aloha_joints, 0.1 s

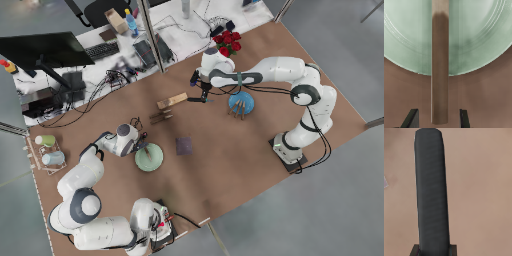R joints 6 27 33 -92 3 110 -10, 497 -117 233, -25 17 -95, 66 -69 -30, 26. L joints 56 32 -67 -136 53 143 130, 493 395 80, 9 -1 -100, 2 100 -1, 41. Camera 56 210 1343, 26 -14 -96, -46 -89 0
[0.979, 0.559, -1.175, -2.379, 0.921, 2.498, 2.277, 0.46, 0.109, 0.464, 0.572, -1.608, 0.048, 1.918, -0.166, 0.30]

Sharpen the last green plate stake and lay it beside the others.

[0.909, 0.587, -1.093, -2.369, 0.991, 2.528, 2.229, 0.46, 0.109, 0.464, 0.572, -1.608, 0.048, 1.918, -0.166, 0.00]
